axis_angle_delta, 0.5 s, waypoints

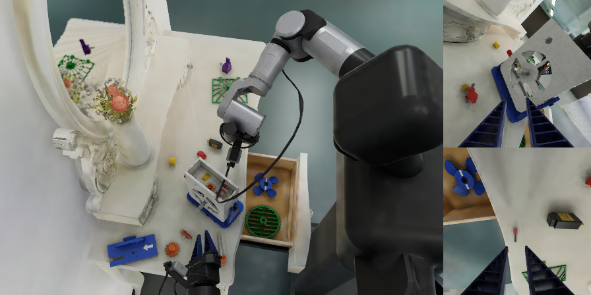R 310 -307 58, 0 -25 -97, 99 -12 3, 28. L 377 52 91, 23 -96 -14, -64 -26 73, 31. Camera 280 334 1124, 7 -49 -87, -99 -14 0

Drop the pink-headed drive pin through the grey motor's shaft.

right position: -0.2 -0.8 -3.1; rotation: -0.24 0.95 0.19 0.4; gripper: 2.7
left position: 0.0 0.0 0.0; rotation: -0.54 -0.32 0.78 0.1; gripper: 3.2
